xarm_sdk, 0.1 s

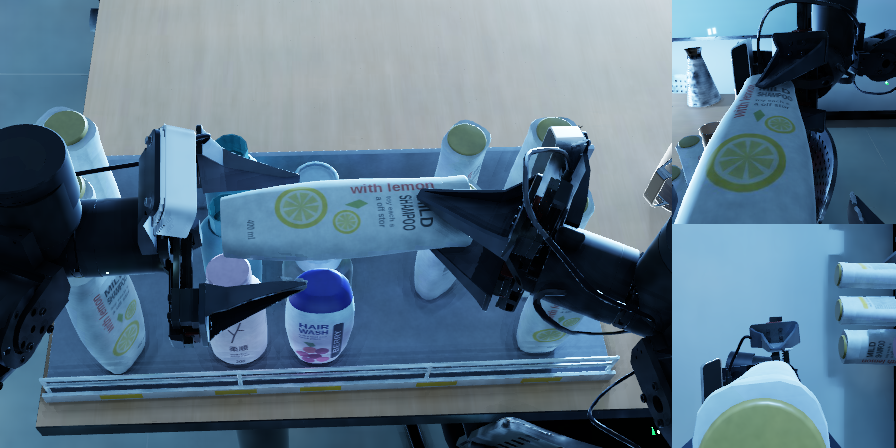R 337 -97 339, 41 91 -1, 0 0 -100, 38. L 328 13 334, 7 -100 -1, -99 -7 -10, 84. Camera 5 1 872, 52 -4 -85, -1 -100 4
right.set_servo_cartesian([337.0, -97.1, 339.4, -90.3, 0.1, -24.2])
right.set_gripper_position(377)
left.set_servo_cartesian([328.3, 12.9, 333.7, -94.9, -84.4, -170.9])
left.set_gripper_position(839)

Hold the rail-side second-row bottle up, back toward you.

right.set_servo_cartesian([336.8, -97.0, 339.4, -90.3, 0.1, -24.3])
right.set_gripper_position(0)
left.set_servo_cartesian([330.9, 10.0, 336.6, -89.3, -84.4, -175.8])
left.set_gripper_position(431)
